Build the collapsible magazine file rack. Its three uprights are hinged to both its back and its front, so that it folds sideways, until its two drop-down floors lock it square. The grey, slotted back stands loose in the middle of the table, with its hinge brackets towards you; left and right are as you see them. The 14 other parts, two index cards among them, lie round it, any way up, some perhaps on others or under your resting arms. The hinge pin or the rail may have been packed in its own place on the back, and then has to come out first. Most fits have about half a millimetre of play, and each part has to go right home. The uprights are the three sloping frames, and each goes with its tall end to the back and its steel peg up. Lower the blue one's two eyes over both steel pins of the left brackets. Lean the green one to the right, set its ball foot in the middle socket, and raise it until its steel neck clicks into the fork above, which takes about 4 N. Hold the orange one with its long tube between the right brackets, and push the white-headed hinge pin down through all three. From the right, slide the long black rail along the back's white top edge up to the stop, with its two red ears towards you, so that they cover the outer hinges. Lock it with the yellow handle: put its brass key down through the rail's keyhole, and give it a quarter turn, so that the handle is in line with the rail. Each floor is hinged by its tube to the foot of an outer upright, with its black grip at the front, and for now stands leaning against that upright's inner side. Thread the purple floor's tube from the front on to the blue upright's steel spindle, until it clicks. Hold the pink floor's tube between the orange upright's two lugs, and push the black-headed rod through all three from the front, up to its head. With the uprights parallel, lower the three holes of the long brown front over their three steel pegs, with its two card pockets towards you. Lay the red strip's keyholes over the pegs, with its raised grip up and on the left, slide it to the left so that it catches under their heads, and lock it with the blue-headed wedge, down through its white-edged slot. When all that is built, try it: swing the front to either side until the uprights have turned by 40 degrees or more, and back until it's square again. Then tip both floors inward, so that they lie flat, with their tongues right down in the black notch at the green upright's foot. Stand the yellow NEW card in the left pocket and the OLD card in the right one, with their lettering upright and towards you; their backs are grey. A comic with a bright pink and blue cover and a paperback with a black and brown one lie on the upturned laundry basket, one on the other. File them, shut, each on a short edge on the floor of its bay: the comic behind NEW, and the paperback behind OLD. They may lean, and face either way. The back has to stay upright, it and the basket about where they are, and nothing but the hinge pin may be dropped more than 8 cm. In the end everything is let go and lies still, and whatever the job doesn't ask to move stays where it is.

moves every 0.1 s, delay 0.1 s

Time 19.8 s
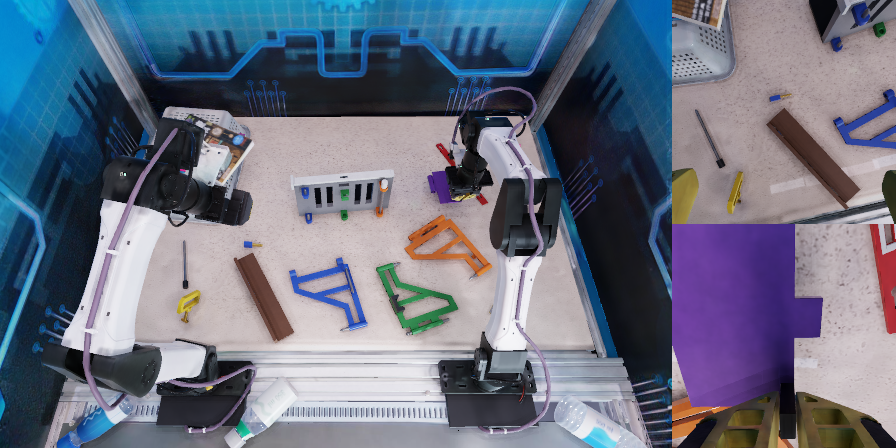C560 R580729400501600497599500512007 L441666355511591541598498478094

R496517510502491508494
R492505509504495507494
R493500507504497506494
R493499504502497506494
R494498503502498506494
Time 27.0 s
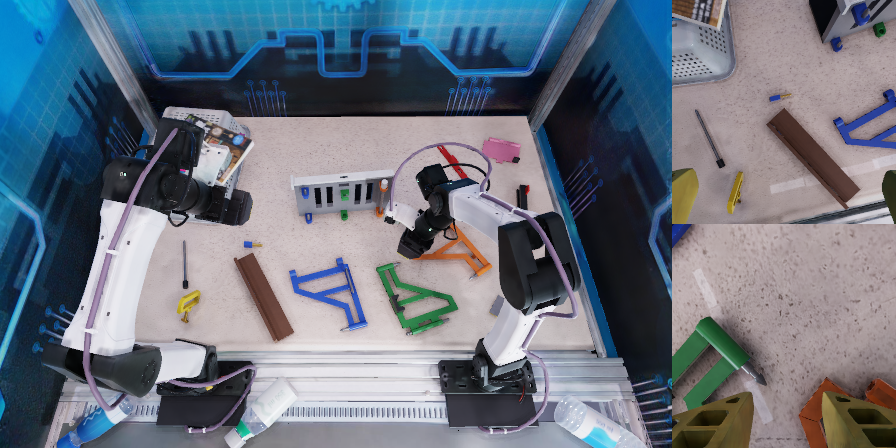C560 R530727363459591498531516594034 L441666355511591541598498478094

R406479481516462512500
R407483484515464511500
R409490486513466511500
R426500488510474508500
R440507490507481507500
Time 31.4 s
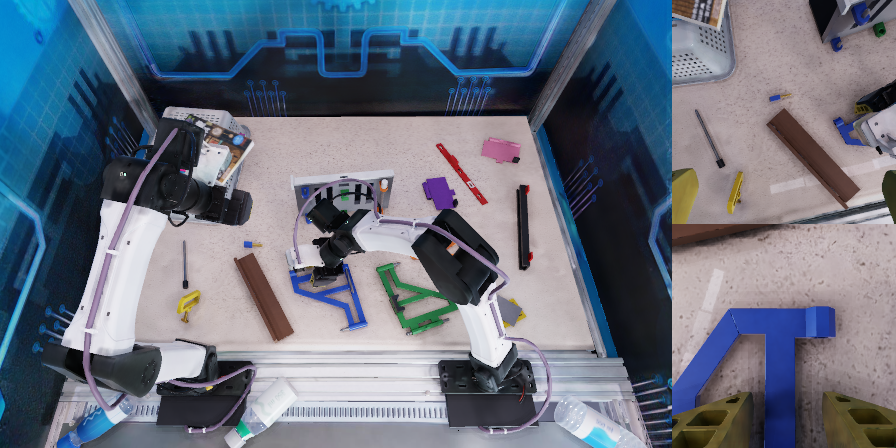C560 R481737350449585488474498596034 L441666355511591541598498478094

R505509498
R505509498
R505509498
R505509498
R505509498
R505509498
R505507498
R504505499
R502503500
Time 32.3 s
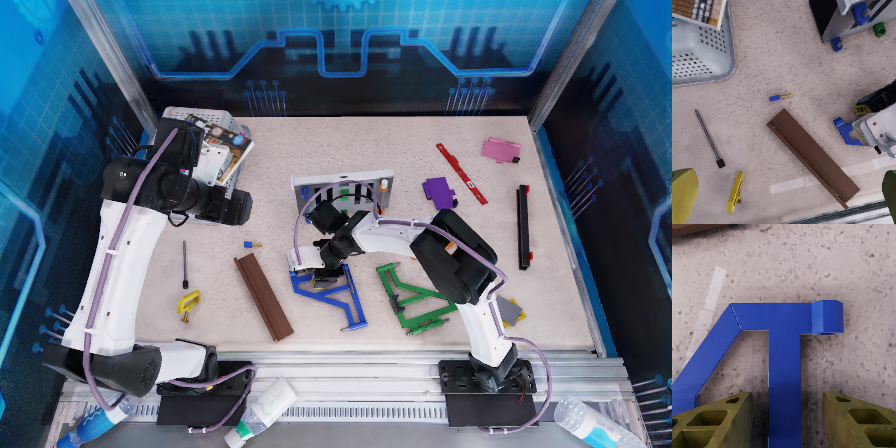C560 R481739350450586488474499596034 L441666355511591541598498478094

R502503500
R502503500
R502502500
R502502500
R502502500
R502502500
R502502500
R502502500
R502502500
R502502499
R502502499500500499472 L509509502496503492460
R501501499500500500472 L519517504492506483460
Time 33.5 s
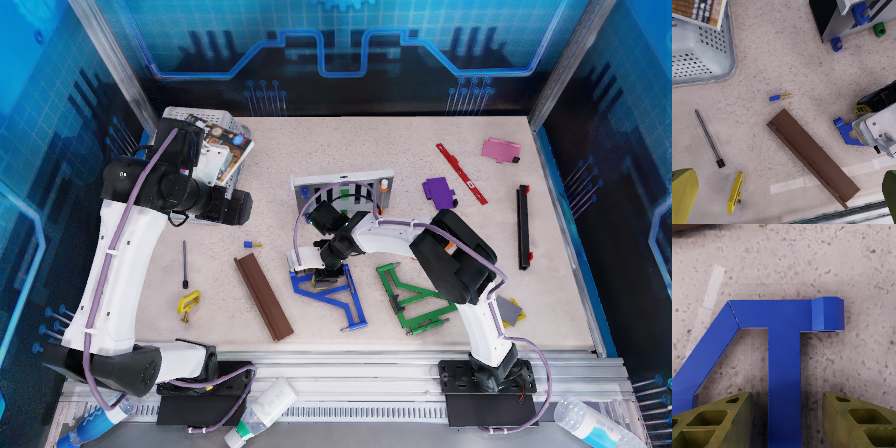C560 R482739350451586488474499597020 L442666355512591540597497478075

R501500500500500500487 L527532506486508472460
R500500500500500500491 L529544509481508465480
R502488499499501499491 L530551510478508460490
R504475497498501498491 L532551511478508457500
R505465500497505499490 L532550510479507454500
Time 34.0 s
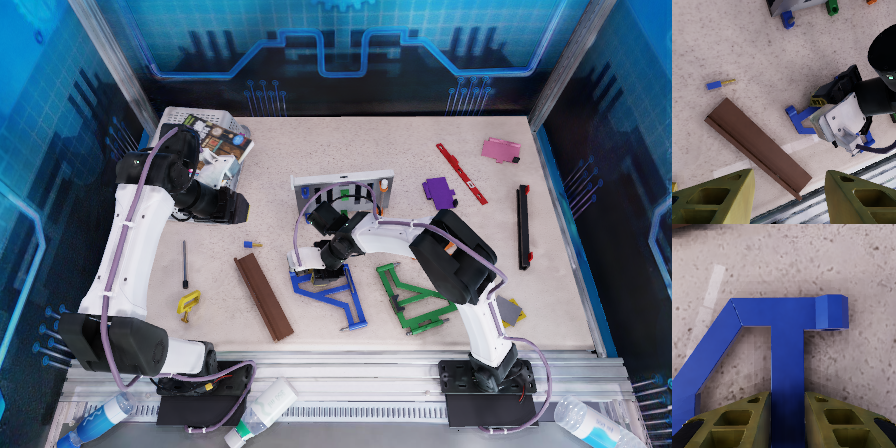C560 R482739350451587488474499597016 L448683357546588515588457481035

R505454503498509500490 L531548510480506453500
R510451511495523507490 L531546509480504453500
R514450519492535513490 L531544509481502453500
R514455528489541520490 L531542506480499459500
R510462539486543526490 L530540504480497464500
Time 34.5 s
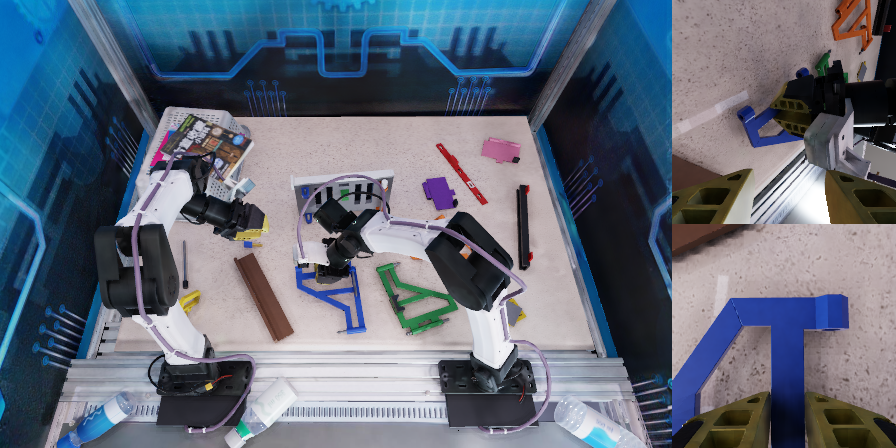C560 R488732350449586493500509600016 L457708361582555488556417500035

R500469542489536528490 L529529500485497474500
R493471538492528528490 L529519496489498482500
R486467530496519525490 L527507493494499489500
R483466526499513522490 L524502493495498492500
R485468519501507518490 L515501495494497494500
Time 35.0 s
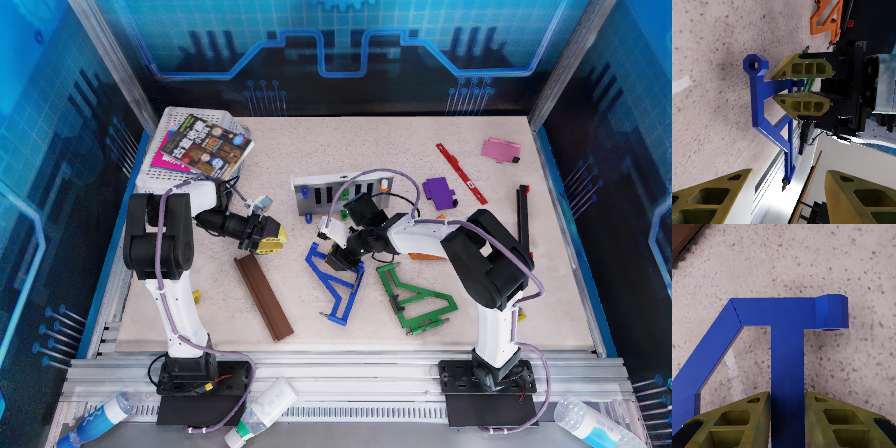C560 R491732361432573506535525590016 L466719361591538482541409510035

R489473513502503514490 L508498496495497495500
R494477509502501510490 L504494498496497495500
R495479508502500508490 L503493496495497495500
R496480507503500508490 L503493495495498495500
R496480507503500508490 L503493494494498496500
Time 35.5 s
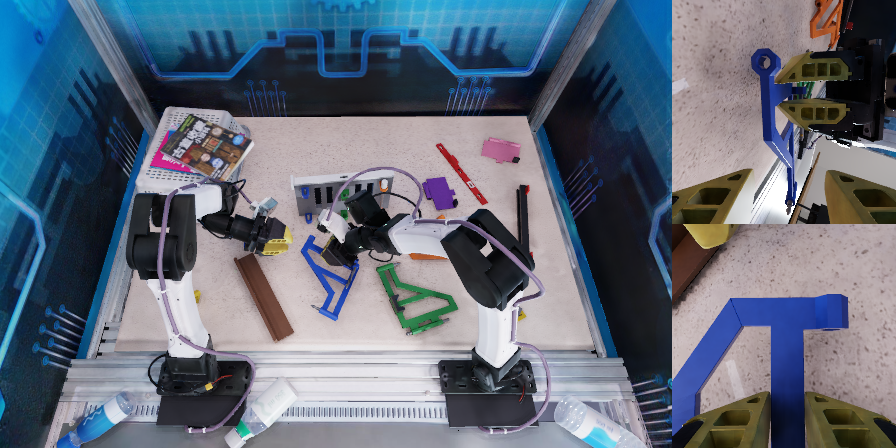C560 R489731362430571508537527589016 L467720362591538483540409510035

R496480507503500508490 L503493494495498496500
R496479508503499507490 L503493494495498496500
R496479508503499507490 L503493493495498496500
R496479508503499507490 L503493493495498496500
R496479508503499507490 L503493493495499495500
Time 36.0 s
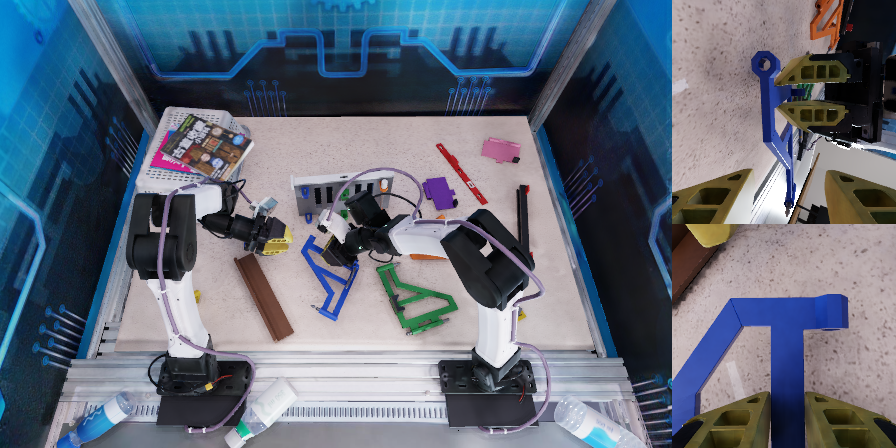C560 R489731361430571508537527589016 L467720362591538484540409511035

R496479507503499507490 L503492493495499495500
R496479508503499507490 L503492493495499495500
R496479507503499507490 L503492493495499495500
R495480507503499507490 L503492493495499495500
R495480507504499506490 L503492493495499495500
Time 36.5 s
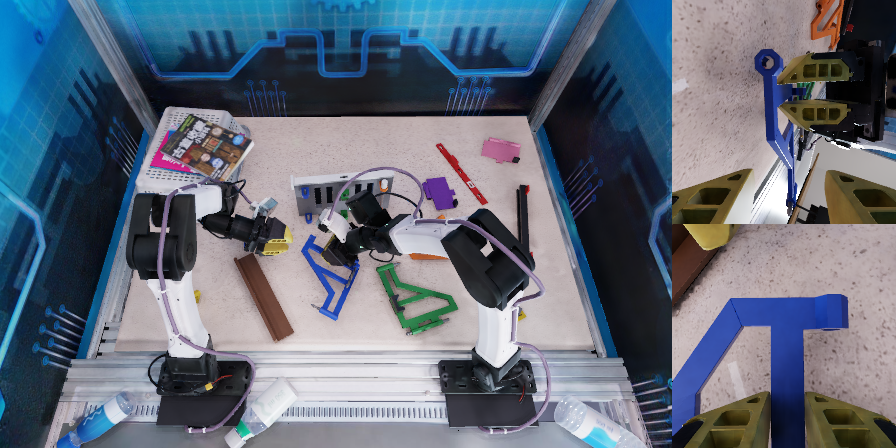C560 R490731362429570507537528589016 L467720362591538484540409511035

R495480507504499506490 L502493493495499496500
R496480507504499506490 L502495493496499498500
R496480507504499506490 L501497494497500499500
R496480507504499506490 L500498496
R496480507504499506490 L500497497
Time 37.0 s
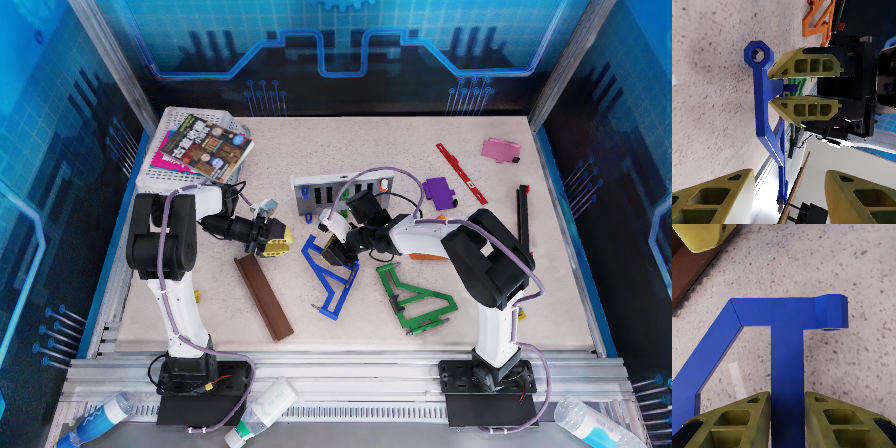C560 R490731362429570507536528589016 L468719361592534483537408514035

R495480507504499506490 L500497498
R496481506504499505490 L500498498
R495483505503499505490 L501498499
R496484504503499504490 L500498499
R496484505503500504490 L500498499
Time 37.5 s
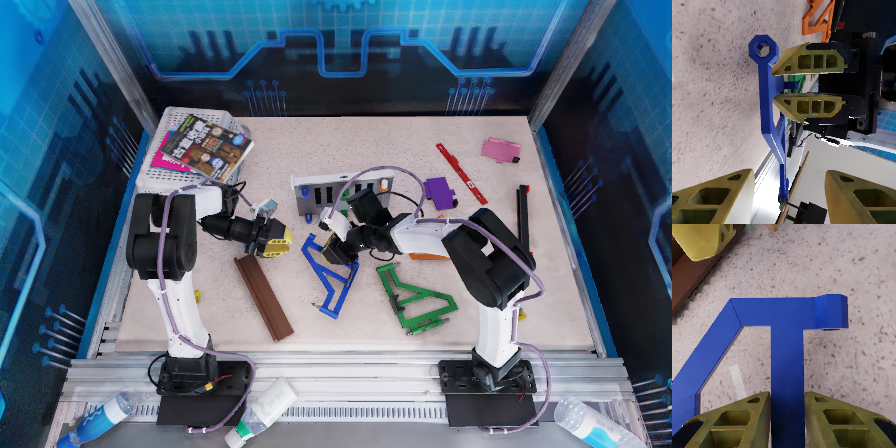C560 R489730362427568507536529589016 L468719360592534483537408514035

R495479506505500505490 L500498499
R494474508506500506490 L500498499
R494475507505500506490 L500498499
R495478506504499505490 L500498499
R497488504502500503490
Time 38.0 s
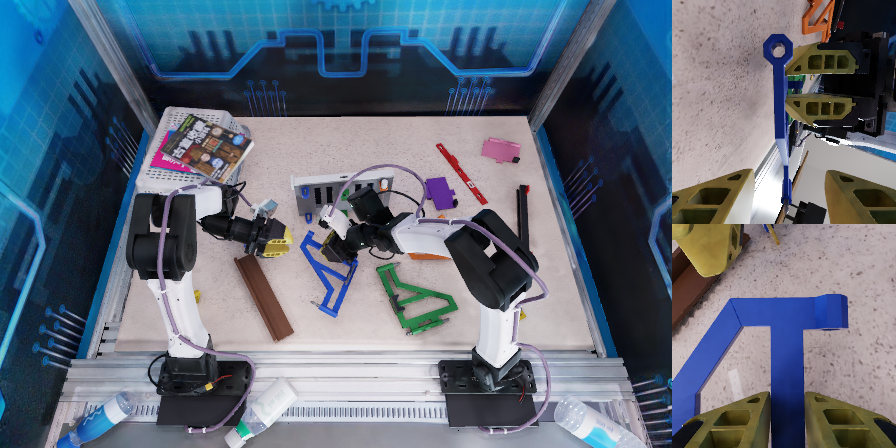C560 R489727363426566508535528590016 L468718360592534483537408515035

R499495502501500501490
R499495502
R499495502
R499495502
R499495502
R499495502
R499495502
R499495502
R499495502
R499495502
R499495502
R498495502
R498496501
R498497501
R499498501
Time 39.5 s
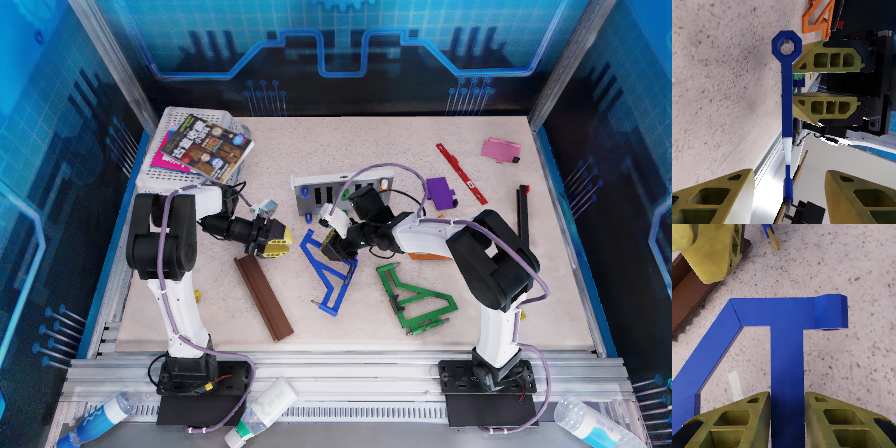C560 R489726363425566509535527590016 L468718360592534483537408515035

R499498501
R499498501
R499498501
R499498501
R499498501
R499498501
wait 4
L507503499
L514505497
L521508496500499500500
